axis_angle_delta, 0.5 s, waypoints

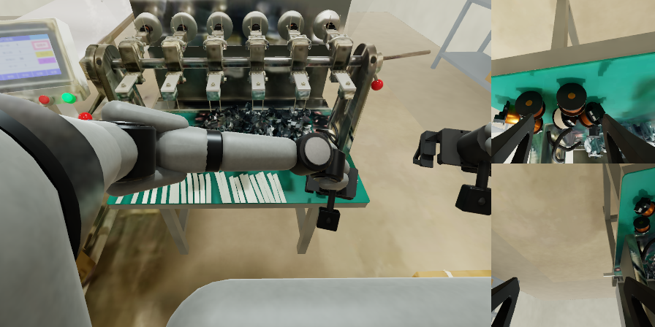R 411 -339 174, 50 -12 -86, 23 97 0, 89. L 452 -137 49, 48 -12 -87, 24 97 0, 59. Base. Camera 62 61 534, 70 1 -71, 0 -100 -1

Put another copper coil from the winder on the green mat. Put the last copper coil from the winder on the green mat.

right rotation: -0.94 0.33 -0.04 0.1; gripper: 9.0
left position: -0.4 0.8 2.7; rotation: 0.49 0.17 0.86 0.3; gripper: 9.0
base: 0.0 0.0 0.0
